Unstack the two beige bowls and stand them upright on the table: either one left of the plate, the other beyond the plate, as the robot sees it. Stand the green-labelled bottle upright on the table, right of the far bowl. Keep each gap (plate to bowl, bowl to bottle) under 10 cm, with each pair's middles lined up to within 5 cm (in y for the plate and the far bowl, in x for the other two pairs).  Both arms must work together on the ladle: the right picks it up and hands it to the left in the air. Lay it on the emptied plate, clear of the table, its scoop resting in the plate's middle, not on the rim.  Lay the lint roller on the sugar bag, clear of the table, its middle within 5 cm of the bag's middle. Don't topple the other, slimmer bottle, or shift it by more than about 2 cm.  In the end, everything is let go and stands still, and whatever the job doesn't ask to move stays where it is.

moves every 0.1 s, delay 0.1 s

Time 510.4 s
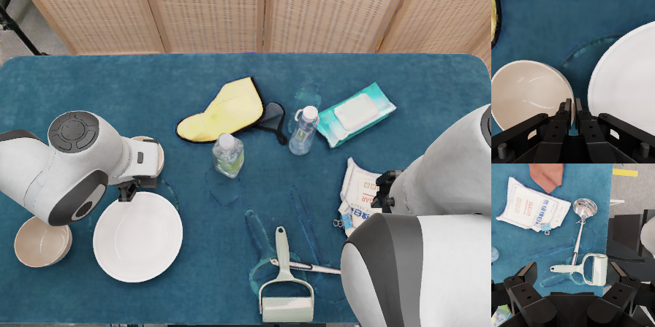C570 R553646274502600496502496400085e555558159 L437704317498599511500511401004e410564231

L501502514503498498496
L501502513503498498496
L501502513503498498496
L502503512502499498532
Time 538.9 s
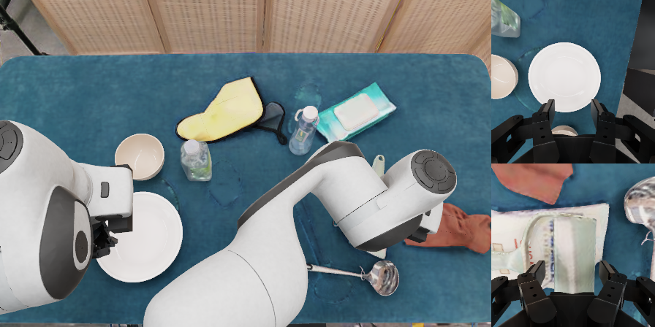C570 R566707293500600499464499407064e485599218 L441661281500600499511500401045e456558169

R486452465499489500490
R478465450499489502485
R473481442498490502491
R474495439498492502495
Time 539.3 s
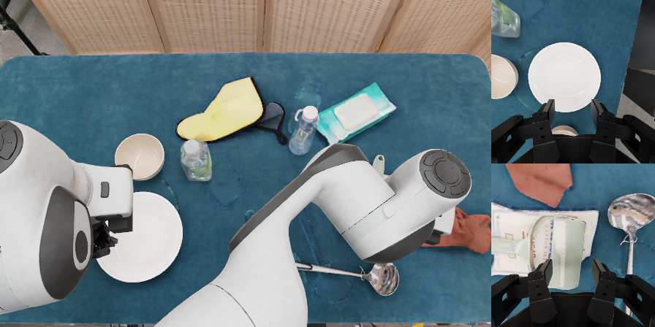C570 R564695288503600501473502404047e483596206 L441661281500600499511499401045e456558169

R481499450497494502500
R486505457498495502494
R490508465499496502494
R491510470499496502494
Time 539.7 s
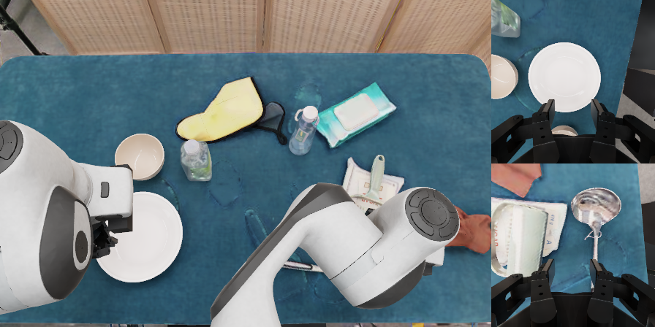C570 R558696274502600499479500402041e483595189 L441661281500600499511500401045e456558169

R491510475500497502500
R492510479501497501500
R494508484
R496508489
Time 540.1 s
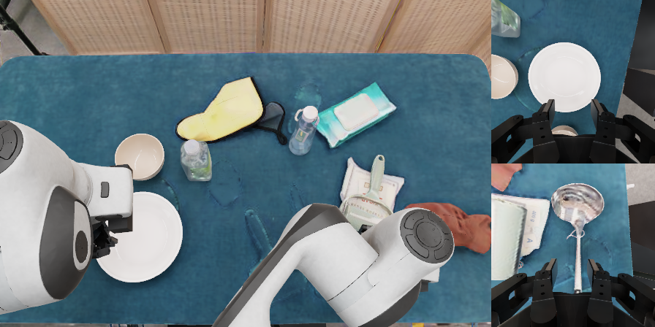C570 R556699268501600498483498402038e483595183 L441661281500600499511500401045e456558169

R498509493
R499510496
R499510496
R499510496
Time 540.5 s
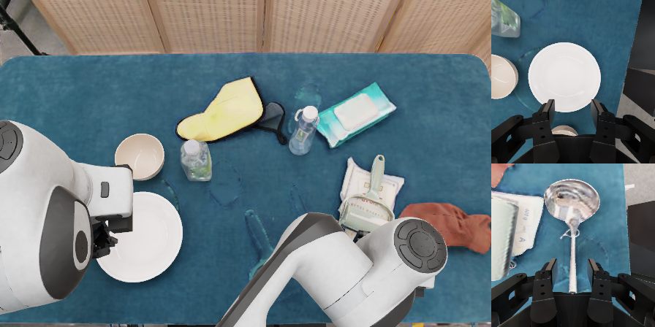C570 R555702266502600499484499401038e483596181 L441661281500600499511500401045e456558169

R500510497
R500508497
R500505498
R500503499
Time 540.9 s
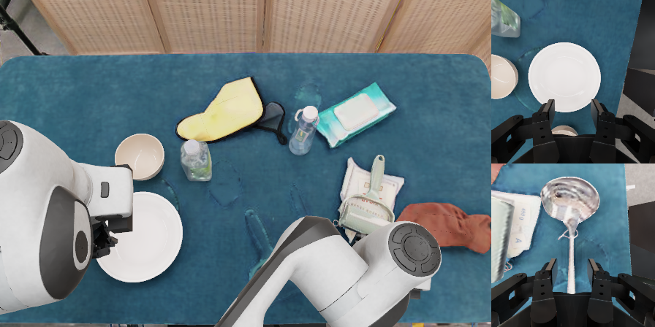C570 R555704265503600499484499401038e483597181 L441661281500600499511500401045e456558169

R500502499
R500502499
R499502499
R499502499
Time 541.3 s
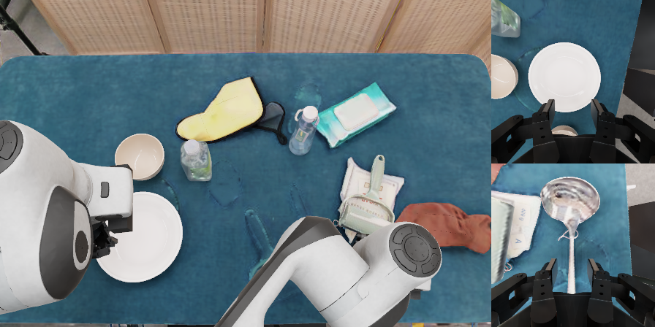C570 R555704265502600499484499401038e483597181 L441661281500600499511500401045e456558169

R499502499
R499501499
hold
hold
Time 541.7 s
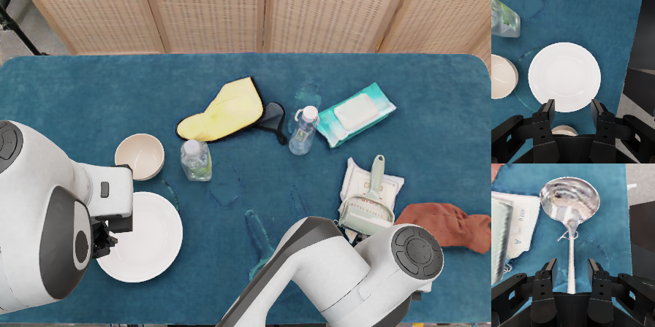C570 R555704265502600499484500401038e483597182 L441661281500600499511500401045e456558169

hold
R500509500
R502518501
R503522501
R502522502
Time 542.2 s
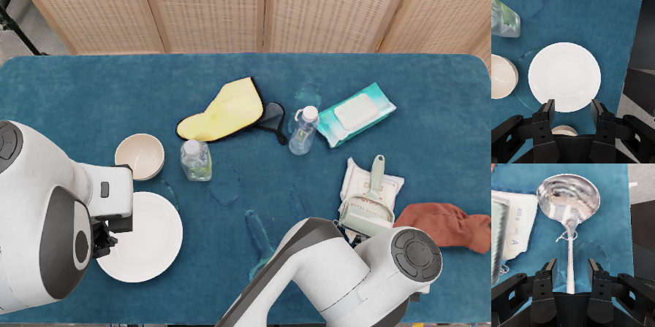C570 R555707264501600500483500401038e482597183 L441661281500600500511500401045e456558169

R500517504
R498513506
R498511506
R498511505
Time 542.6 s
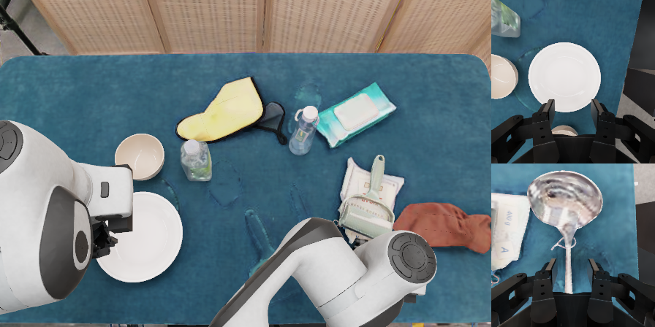C570 R556713264501600499483499401038e481598188 L441661281500600500511500401045e456558169

R498508504
R499504504
R499501504
R499500504
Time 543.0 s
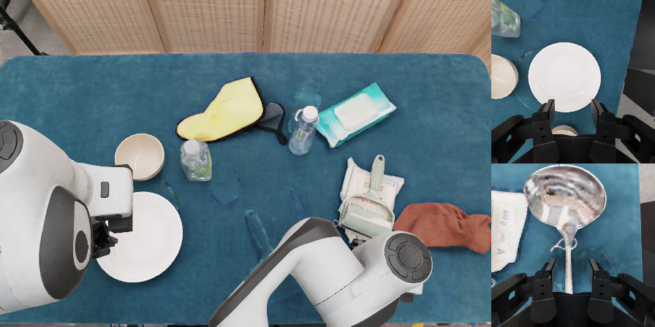C570 R556715264501600499483499401038e481598190 L441661281500600500511500401045e456558169

R499500504
R499500504
R499500503500501500462
R499501502500501500462
R500501501500501500466
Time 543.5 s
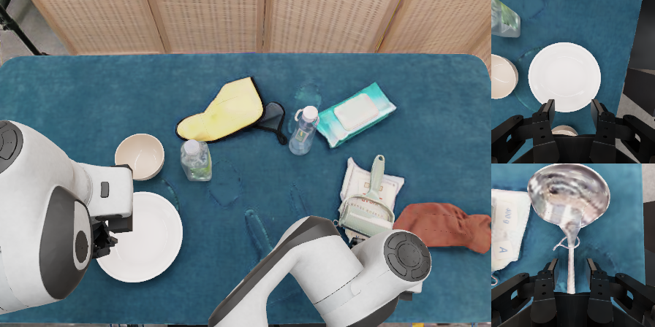C570 R556715265501600499483500401029e481598190 L441661281500600500511500401045e456558169

R500501500500501500476
R500501500500500500481
R500501500500500500481
R500500500500500500481
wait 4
R500492500
R500484500
R500470500
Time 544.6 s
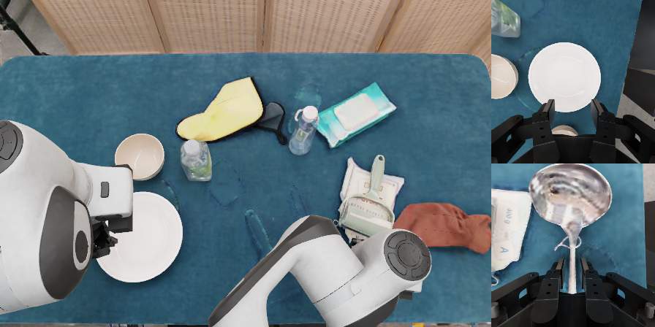C570 R556715265501600500483500401019e481598190 L441661281500600500511500401045e456558169

R499457498
R498449495
R496446491
R496461488497501501490
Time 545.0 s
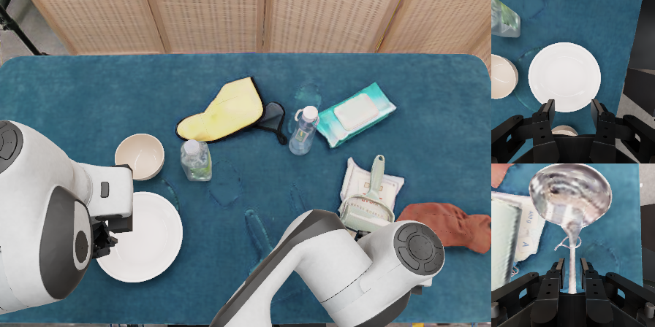C570 R556704268501600502484502401019e483595186 L441661281500600500511500401045e456558169

R497475488497502500490
R499487488497502499490
R501492489497502499490
R501492489497501499490
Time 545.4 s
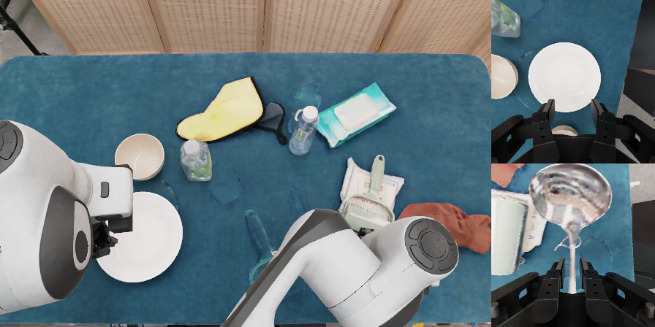C570 R555698268500600502484502401019e485593181 L441661281500600500511500401045e456558169

R501492490497501499490
R500492492
R500494495
R500497497
